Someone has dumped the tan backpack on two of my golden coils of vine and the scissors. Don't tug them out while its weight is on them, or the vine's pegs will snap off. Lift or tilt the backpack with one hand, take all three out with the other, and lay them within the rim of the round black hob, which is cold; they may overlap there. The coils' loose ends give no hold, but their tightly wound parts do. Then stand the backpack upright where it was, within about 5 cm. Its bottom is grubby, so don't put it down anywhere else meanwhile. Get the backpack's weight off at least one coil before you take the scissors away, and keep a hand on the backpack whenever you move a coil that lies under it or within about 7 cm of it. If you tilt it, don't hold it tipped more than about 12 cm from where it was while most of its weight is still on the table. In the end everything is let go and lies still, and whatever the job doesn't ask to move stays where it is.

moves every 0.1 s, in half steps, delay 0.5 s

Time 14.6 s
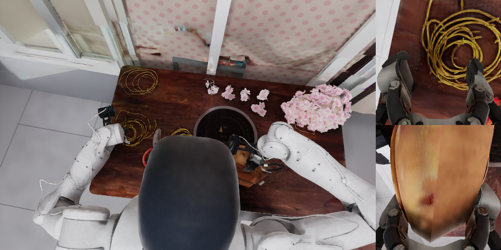C571 R564763303481598490537517591083e626681250 L423801343490593535597501525074e390737253

R564502473502512500490
R542500485502508500490 Le509508496
R534500487502506500490 Le509508494
R534500487500506500490 L504502497
R534500487500506500490
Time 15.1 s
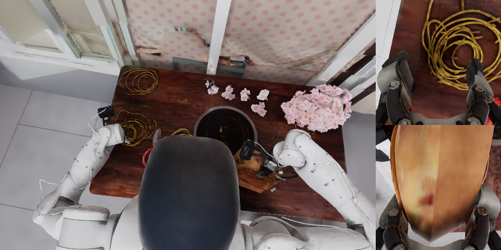C571 R577763297481598490542517589083e629689235 L422801343490593535597501525074e390737253

R527500491
R523500491500504500490e498490478
R518500490e499484484
R514502489498504500490
R513504491
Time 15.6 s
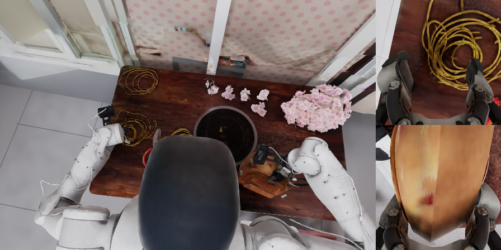C571 R588764292481598492548517586083e627695222 L423801343490593535597501525074e391737253

R513502493
R513502493
R513502493500502500490
R507500496e501484494
R504500497e502484498
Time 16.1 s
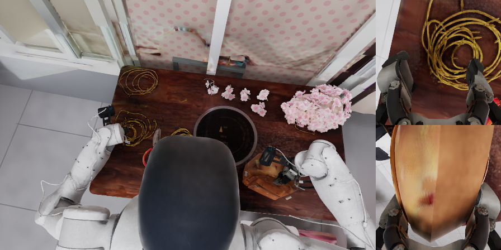C571 R593764290480598493550517585083e627695218 L423801343490593535597501525074e391738253

R504502497
R504502497
hold
hold
hold
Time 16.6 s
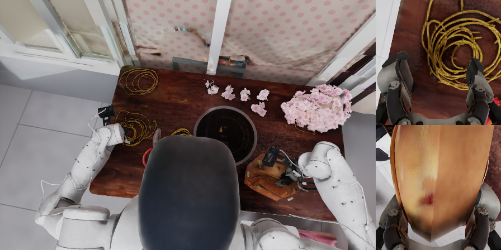C571 R595764290479598493551516585083e626694216 L423801343490593535597501525074e391738253

hold
L500522498
L498542498500498500500
L499550496
L501544496
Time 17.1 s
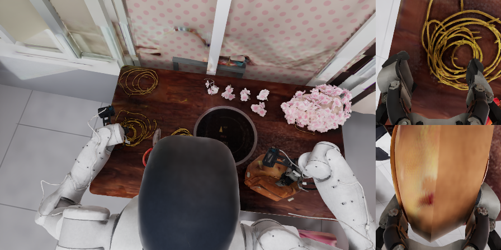C571 R595764289480598493551517585083e626693216 L423801343490593535597501525074e392738252

L502532498
L502522498e521516492
L502510500500500500460e517512493
L502504498500498498460
L498500500500498500460
L500500500500500500460
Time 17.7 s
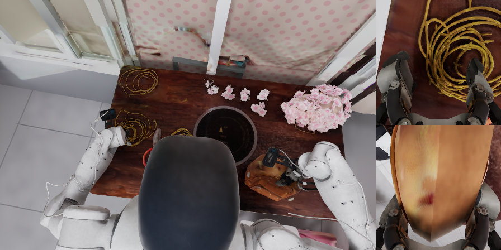C571 R595764289480598493551517585083e626693216 L422810343489593535597501526074e395741251

L500500500500500500460
L500500500500500500460
L500484500
L502470500
L501440504
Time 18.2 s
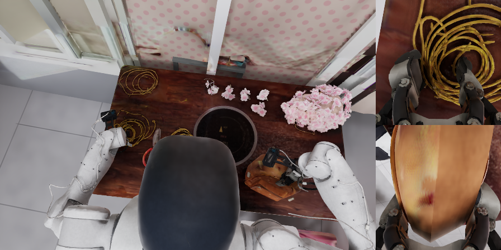C571 R595764289480598493551517585083e626693216 L422812343489593535596501526047e397742250

L499418506
L498440511
L498476509
hold
hold
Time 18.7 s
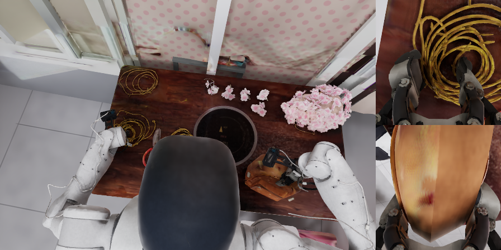C571 R595764289480598493551517585083e626693216 L423808342490594533596501526047e396741250

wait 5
L529500504500510500490
L560502506500520500490
L579502507500524498490
L552500504500516500490
L548500507500516500490
L563500508500520500490
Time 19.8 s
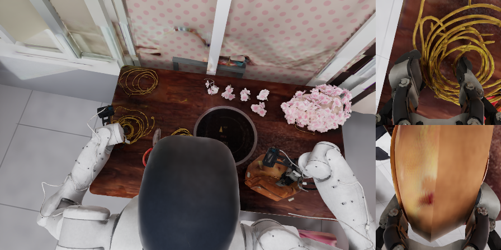C571 R595764289480598493551517585083e626693216 L423799343489593535597502525047e393739252

L579500509500524500490
L550500506500516500490
L550500506500514500490
L563502508500520500490e513496532
L581502506500524498490e516496540
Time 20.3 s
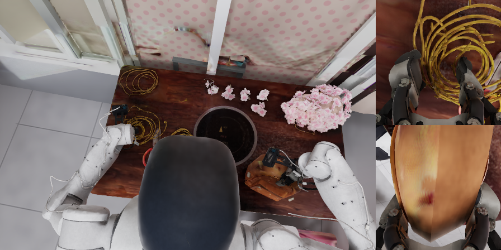C571 R595764289480598493551517585083e626693216 L437799344495593536600502509047e396740257

L546500507502516500490
L548498507500516500490
L563500508500520500490
L579500509500524500490
L550500506500516500490e513492532
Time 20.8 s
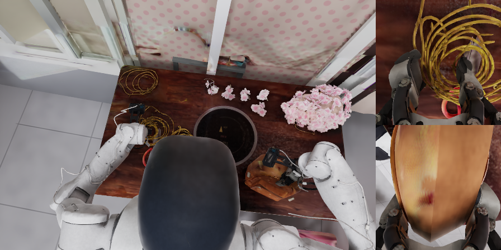C571 R595764289480598493551517585083e626693216 L452800345502593536600501492047e401741263

L548500507500516500490e511488535
L557500511502520502490
L577500509502524500490
L550498506500514500490
L549498509500514500490
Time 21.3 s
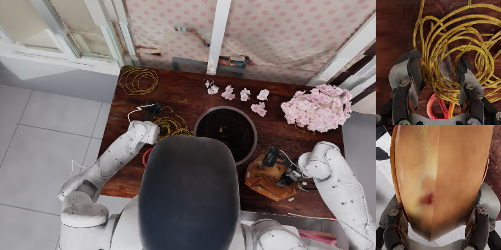C571 R595764289480598493551517585083e626693216 L467800346508593535597501476047e406741270

L563500508500520500490e529488535
L579500507502524500490e536486540
L547498509502516502490
L548500507500516500490
L563502508500520500490
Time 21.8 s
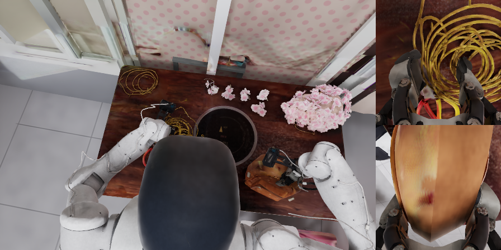C571 R595764289480598493551517585083e626693216 L480800348513593533592501461047e413740277

L579498507500524500490
L550498506500514500490
L548498507502514500490
L562502506500520500490e540482529
L579498507500524500490e553478532
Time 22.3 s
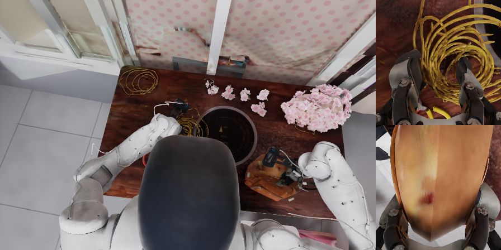C571 R595764289480598493551517585083e626693216 L493801350518593531585501447047e419738283

L547498509502516502490
L548498507502516500490
L560502506500520500490
L579498507500524500490
L548498507500514500490
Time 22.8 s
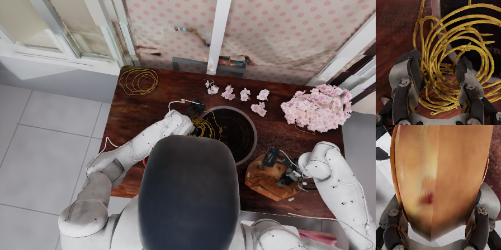C571 R595764289480598493551517585082e626693216 L509801351523593527575501433047e430736289

L546500507500514500490
L555506507500518500490
L562502506500520500490
L538502505500512502490
L517514505
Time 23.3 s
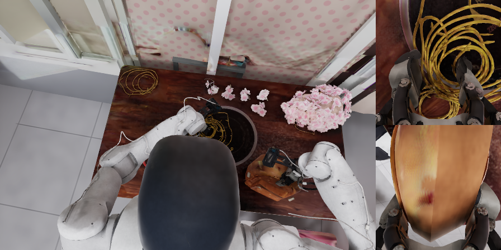C571 R595764289480598493551517585082e626693216 L524801352528593523562501421047e444731294

L507526503
L502526500
L502522500
L504518497
L504516497
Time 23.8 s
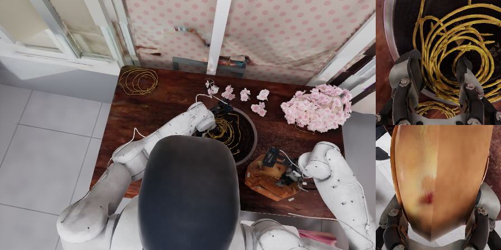C571 R595764289480598493551517585082e626693216 L534803354530593520552501415047e454726295

L504510497
L502510498
L502512498
L502514498
L502510498
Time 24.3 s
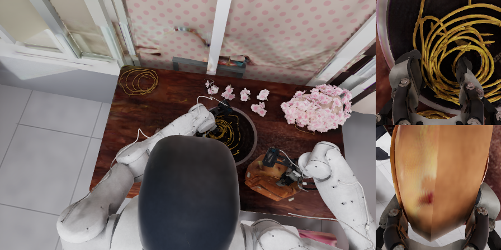C571 R595764289480598493551517585082e626693216 L534808354530593520553501415047e457726295

L502504498500502500515
L504502497500502500515
L502500500500502500513
hold
hold
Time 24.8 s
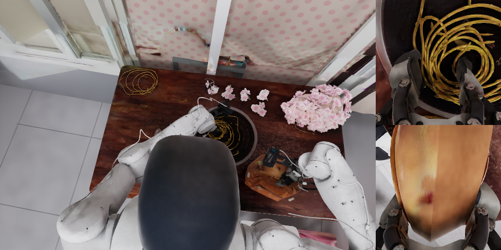C571 R595764289480598493551517585082e626693216 L534810354530593520553501415047e458726294

hold
hold
hold
hold
hold
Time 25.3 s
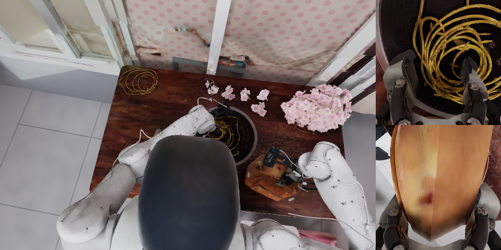C571 R595764289480598493551517585082e626693216 L534811354530593520552501414060e457726294

hold
L500462500
L500424500
L475432497
L445464491
L440490487
L444498485498502500500
L438500484
L424506485498502502500
L451504487
L450504486
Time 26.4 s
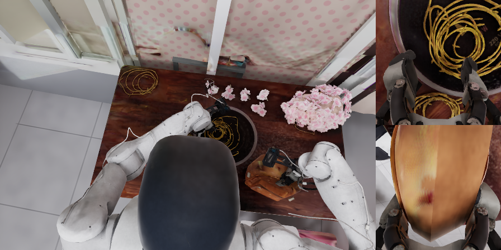C571 R595764289480598493551517585082e626693216 L528799353530593520551502414060e446728296

L438502484498502500500
L425506484
L449504488
L459504488498502502500
L461502489
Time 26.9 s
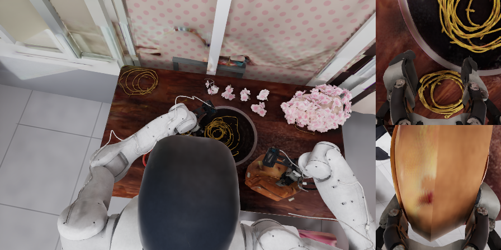C571 R595764289480598493551517585082e626693216 L514799350530594519550502413060e432731294

L462502491
L468502492
L474502493e471490500
L478502494e476488503
L481500498
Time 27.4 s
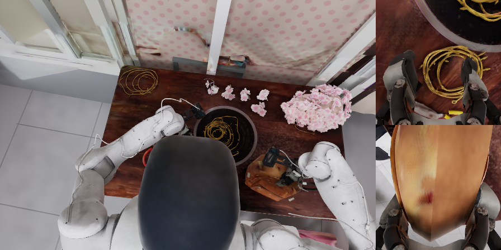C571 R595764289480598493551517585082e626693216 L501800347529594518548502412060e420732291

L485500497
L487500496
L487502495498502500500
L487502496
L489502498
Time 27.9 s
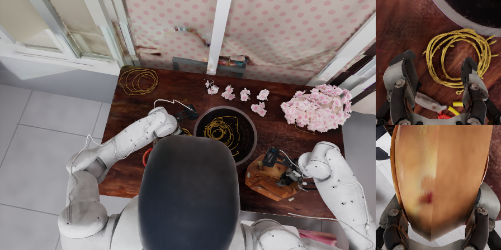C571 R595764289480598493551517585082e626693216 L494800345529594517548501412060e414731290

L496500499
hold
hold
hold
L496522503
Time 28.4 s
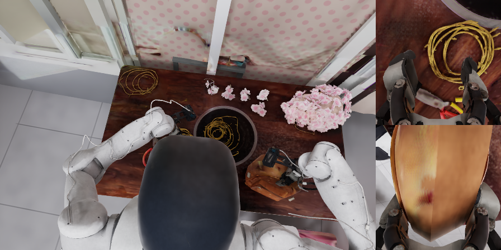C571 R595764289480598493551517585082e626693216 L491800345529594517547501412060e411731289

L491546508500502500500
L490554502
L495548497
L499534496
L500524498
L500512500500500500460
L500504498500502500460
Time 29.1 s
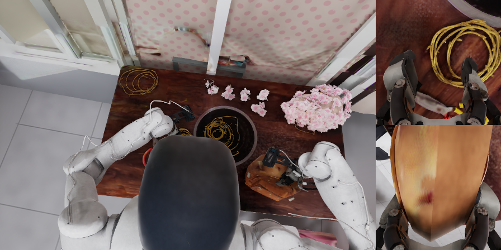C571 R595764289480598493551517585082e626693216 L490806346529594517546501411060e412731288

L500502498500502502460
L498502498500500502469
L498502498500500502469
L498502498500500500469
L498486498
